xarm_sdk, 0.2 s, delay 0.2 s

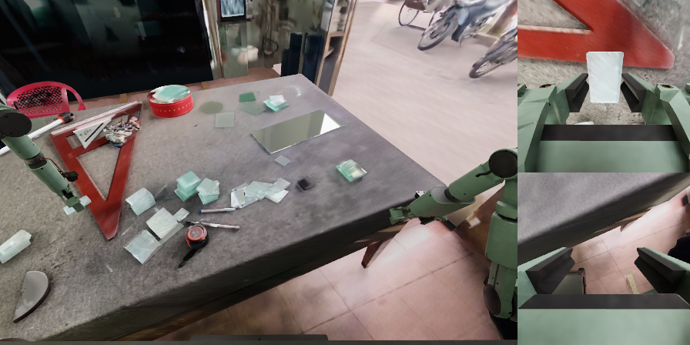R 496 -458 83, 26 0 -97, -2 -100 0, 75. L 569 610 86, 1 1 -100, -65 -76 -1, 44. Base. Camera 106 0 679, 71 0 -70, 0 -100 0
right.set_servo_cartesian([496.2, -458.2, 82.7, -179.9, -15.1, -0.9])
right.set_gripper_position(850)
left.set_servo_cartesian([568.6, 609.9, 86.4, -179.5, -0.1, -40.9])
left.set_gripper_position(494)
base.move(0.0, 0.0, 0.0)

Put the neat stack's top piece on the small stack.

right.set_servo_cartesian([496.3, -458.0, 82.9, -179.9, -15.1, -0.9])
left.set_servo_cartesian([545.8, 686.6, 81.4, -179.9, 0.4, -42.1])
left.set_gripper_position(448)
base.move(0.0, 0.0, 0.1)
